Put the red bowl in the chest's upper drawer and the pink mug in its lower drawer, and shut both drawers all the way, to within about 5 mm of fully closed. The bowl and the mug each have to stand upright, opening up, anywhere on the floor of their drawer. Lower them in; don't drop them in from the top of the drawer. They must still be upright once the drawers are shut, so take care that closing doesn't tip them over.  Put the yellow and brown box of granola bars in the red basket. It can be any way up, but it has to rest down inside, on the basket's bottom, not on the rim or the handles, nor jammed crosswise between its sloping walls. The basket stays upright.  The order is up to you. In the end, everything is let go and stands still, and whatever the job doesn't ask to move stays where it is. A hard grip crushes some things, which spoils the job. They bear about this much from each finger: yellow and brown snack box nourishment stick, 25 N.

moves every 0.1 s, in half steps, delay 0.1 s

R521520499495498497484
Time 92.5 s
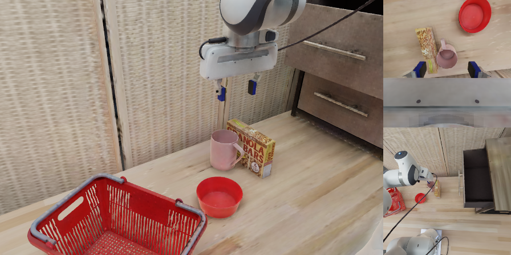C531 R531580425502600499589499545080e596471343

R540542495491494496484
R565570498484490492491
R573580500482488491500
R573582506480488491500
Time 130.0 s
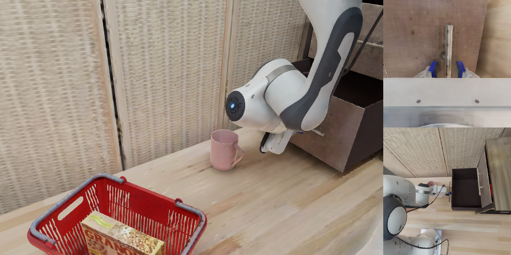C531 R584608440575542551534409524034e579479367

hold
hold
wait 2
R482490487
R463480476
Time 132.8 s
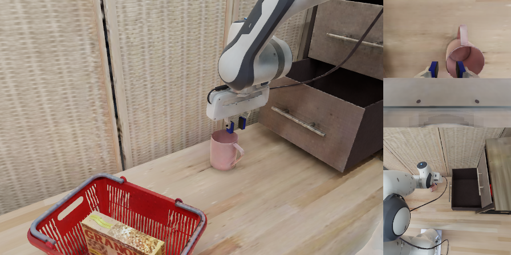C531 R534616440500600500583500556034e581480370

R498542504
R498536504
R498520504500498500467
R498506504500498500467
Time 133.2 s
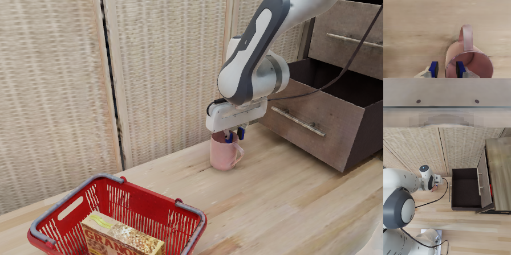C531 R534624440500600500583500556027e578484375

R499498502500500500480
hold
hold
hold
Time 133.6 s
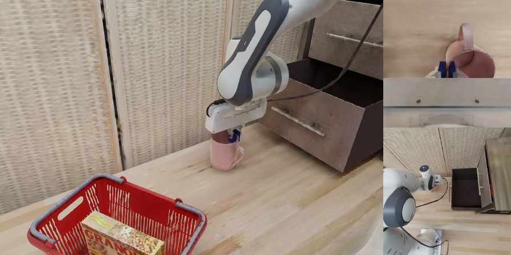C531 R534624440500600500582500557005e578484375

R502474501
R502450501
R500428500
R499430497
R499464497
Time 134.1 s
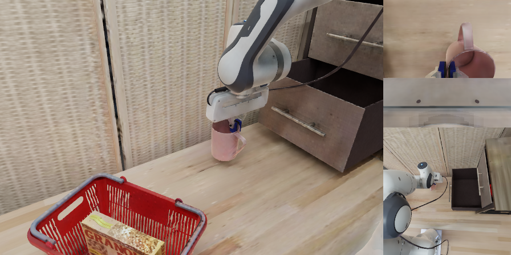C531 R534612441500600500582500557005e581480370

R501490498
R501506498
hold
hold
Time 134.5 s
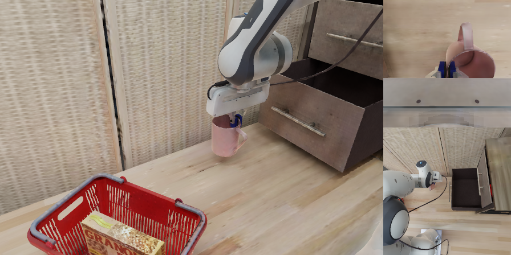C531 R534611440500600500582500557005e582479367

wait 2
R522476504500492500497
R545452508500486500497
R569414513500476500497
R574400513500468500497
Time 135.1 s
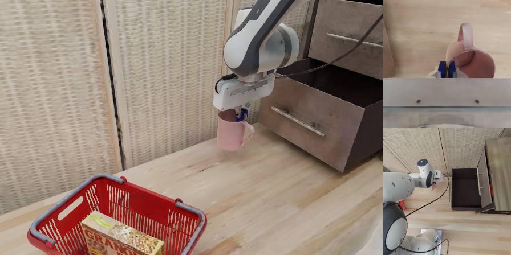C531 R540604442500600500578500563004e586476363

R566390516500464500497
R560388518498460499497
R552386520498456499497
R553384523498454499497
